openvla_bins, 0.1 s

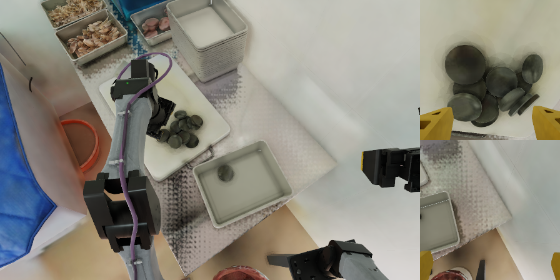R 336 25 424, -1 -25 97, 100 -9 -2, 93. L -144 -54 734, 8 19 98, 39 -91 14, 60. Camera 750, 0 -44 -90

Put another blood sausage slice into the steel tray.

128 128 128 128 128 128 255 124 129 132 126 128 124 169
